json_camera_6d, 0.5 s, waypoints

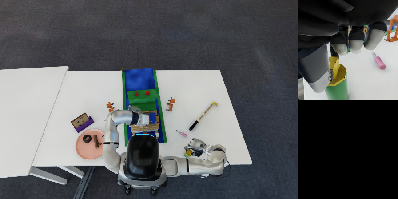R 231 300 1052, -17 63 76, 78 56 -29, 25, tips -12 -79 124, -13 -116 124, -1 -83 78, 13 -85 73, 29 -88 66. L -90 104 1107, -8 53 85, -10 -85 52, 15, tips 22 77 131, 19 104 130, 19 80 82, 32 83 74, 44 86 63. Camera 1119, 2 -51 -86
{"right": {"position": [0.231, 0.300, 1.052], "rotation": [0.606, -0.544, 0.580, 0.778, 0.558, -0.289], "gripper": 0.025, "thumb": [-0.012, -0.079, 0.124], "index": [-0.013, -0.116, 0.124], "middle": [-0.001, -0.083, 0.078], "ring": [0.013, -0.085, 0.073], "little": [0.029, -0.088, 0.066]}, "left": {"position": [-0.090, 0.104, 1.107], "rotation": [-0.992, 0.046, -0.120, -0.102, -0.849, 0.519], "gripper": 0.015, "thumb": [0.022, 0.077, 0.131], "index": [0.019, 0.104, 0.130], "middle": [0.019, 0.080, 0.082], "ring": [0.032, 0.083, 0.074], "little": [0.044, 0.086, 0.063]}}

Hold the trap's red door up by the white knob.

{"right": {"position": [0.231, 0.300, 1.052], "rotation": [0.605, -0.544, 0.581, 0.778, 0.558, -0.288], "gripper": 0.000, "thumb": [-0.012, -0.079, 0.124], "index": [-0.013, -0.116, 0.124], "middle": [-0.001, -0.083, 0.078], "ring": [0.013, -0.085, 0.073], "little": [0.029, -0.088, 0.066]}, "left": {"position": [-0.092, 0.102, 1.107], "rotation": [-0.990, 0.055, -0.127, -0.113, -0.851, 0.512], "gripper": 0.000, "thumb": [0.022, 0.077, 0.131], "index": [0.019, 0.104, 0.130], "middle": [0.019, 0.080, 0.082], "ring": [0.032, 0.083, 0.074], "little": [0.044, 0.086, 0.063]}}
